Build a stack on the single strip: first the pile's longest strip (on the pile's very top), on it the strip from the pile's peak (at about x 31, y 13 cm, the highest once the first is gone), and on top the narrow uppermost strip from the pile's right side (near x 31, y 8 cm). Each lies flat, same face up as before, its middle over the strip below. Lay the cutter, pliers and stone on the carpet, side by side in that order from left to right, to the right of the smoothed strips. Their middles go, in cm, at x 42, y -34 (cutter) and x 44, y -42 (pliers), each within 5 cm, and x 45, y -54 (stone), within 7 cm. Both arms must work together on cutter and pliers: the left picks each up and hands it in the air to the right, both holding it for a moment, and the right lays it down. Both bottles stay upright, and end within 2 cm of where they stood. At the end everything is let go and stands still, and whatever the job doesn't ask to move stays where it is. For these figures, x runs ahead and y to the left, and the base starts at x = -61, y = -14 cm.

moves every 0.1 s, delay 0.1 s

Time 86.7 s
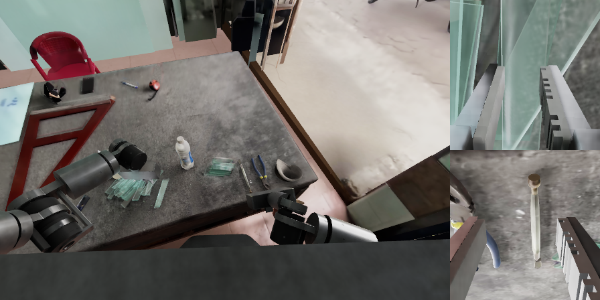C556 R533685325491589544402500481030e594628259 L412707348503600503600497501016e387613288 E500556

L509485491500504501490
L515488485500506501490
L521493479500507501490
L525498476500507501490
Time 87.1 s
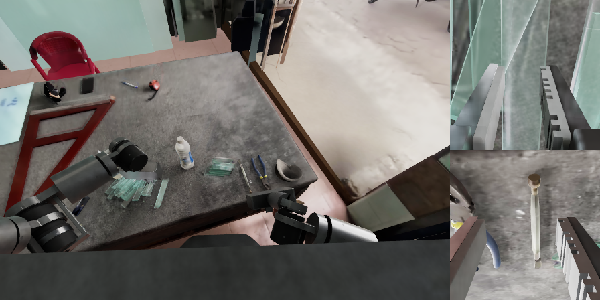C556 R533685325491589544402500481030e594628259 L417701343502600503600498494016e386615285 E500556

L522504479500505501490
L517508484500503501490
L510510490
L505511495
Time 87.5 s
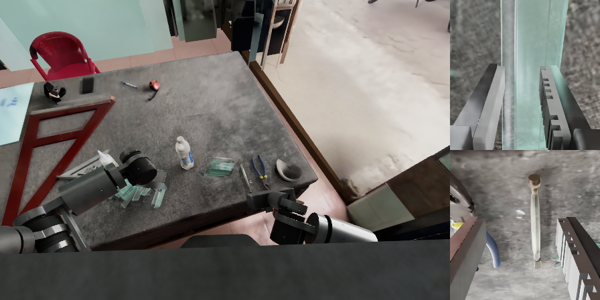C556 R533685325491589544402500481030e594628259 L426703335501600503599500488016e389619281 E500556

L502510499
L501508500
L500504500
hold
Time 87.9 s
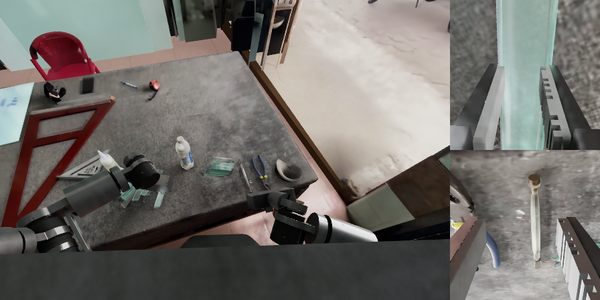C556 R533685325491589544402500481030e594628259 L427707334501600503599500488016e390619280 E500556

hold
hold
L500500500500500500540
L500500501500500500540
L500494501500500500529
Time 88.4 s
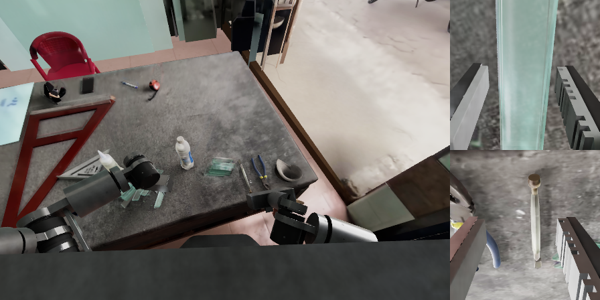C556 R533685325491589544402500481030e594628259 L427707334501600503599500488043e390619280 E500556

L500488500500500500505
L500479499504501499500
L500472498507502498500
L497468496514504497500
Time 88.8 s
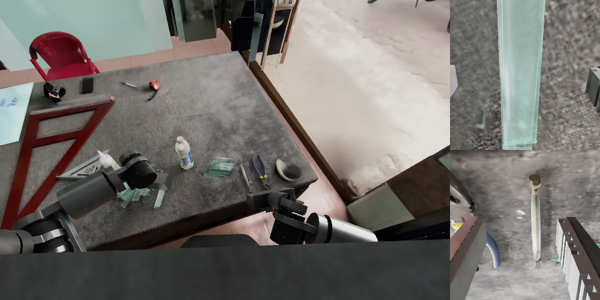C556 R533685325491589544402500481030e594628259 L427699335502600507599499487059e386621277 E500556

L497465496521506496500
L496469493522507496500
L497470494522507495500
L498480495515505497500e488510461
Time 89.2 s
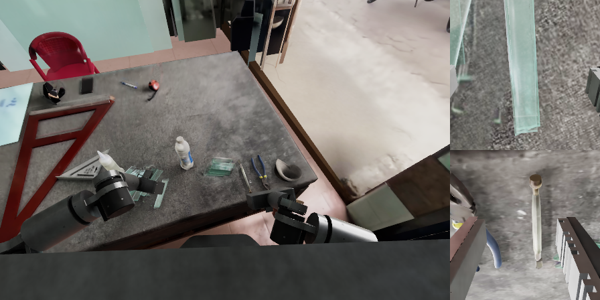C556 R533685325491589544402500481030e594628259 L426684333509592537597499477059e374627263 E500556

L498488496509503498500e500509469
L500494498504501498500
hold
hold
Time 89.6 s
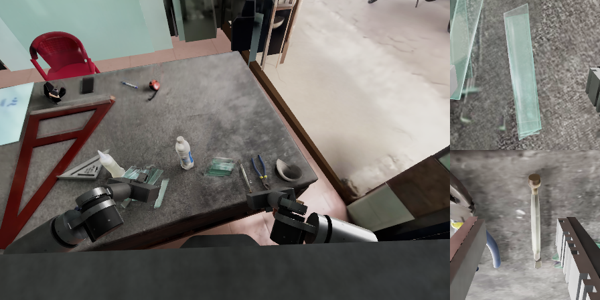C556 R533685325491589544402500481030e594628259 L426680332513587548596500473059e371629252 E500556

hold
hold
hold
hold
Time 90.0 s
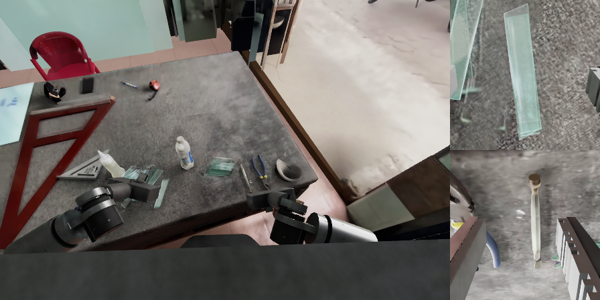C556 R533685325491589544402500481030e594628259 L426679332514587548596500473059e371629252 E500556

hold
hold
hold
hold
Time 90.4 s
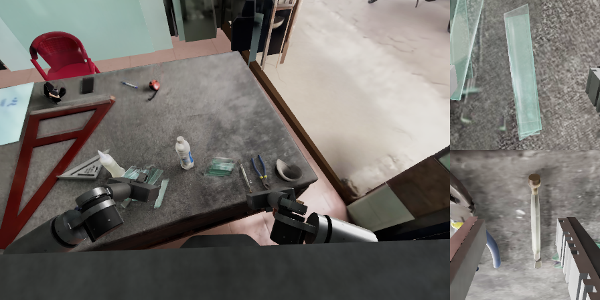C556 R533685325491589544402500481030e594628259 L426679332513587548596500473059e371629252 E500556

hold
hold
hold
hold
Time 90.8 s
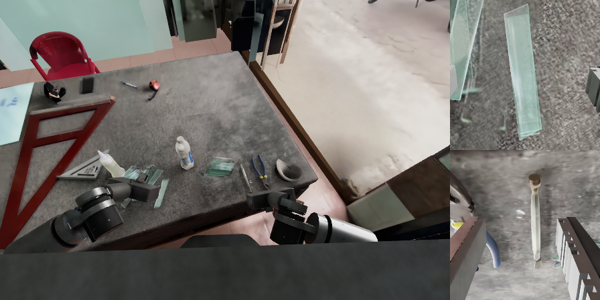C556 R533685325491589544402500481030e594628259 L426679332513587548596500473059e371629252 E500556

done
